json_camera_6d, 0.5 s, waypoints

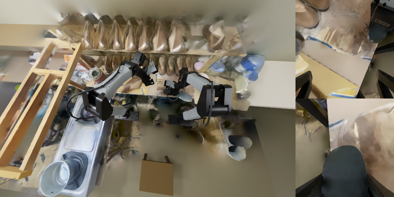R 182 -60 720, -47 31 82, 17 -88 44, 52. L 23 -154 640, 57 10 81, 36 86 -35, 88. Camera 718, -4 -31 -95
{"right": {"position": [0.182, -0.060, 0.720], "rotation": [-0.864, -0.349, -0.363, 0.174, -0.883, 0.436], "gripper": 0.052}, "left": {"position": [0.023, -0.154, 0.640], "rotation": [0.736, -0.495, -0.462, 0.358, 0.864, -0.355], "gripper": 0.088}}

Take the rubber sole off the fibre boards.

{"right": {"position": [0.158, -0.088, 0.735], "rotation": [-0.857, -0.212, -0.469, 0.052, -0.942, 0.331], "gripper": 0.042}, "left": {"position": [0.030, -0.142, 0.657], "rotation": [0.758, -0.483, -0.438, 0.332, 0.864, -0.377], "gripper": 0.088}}
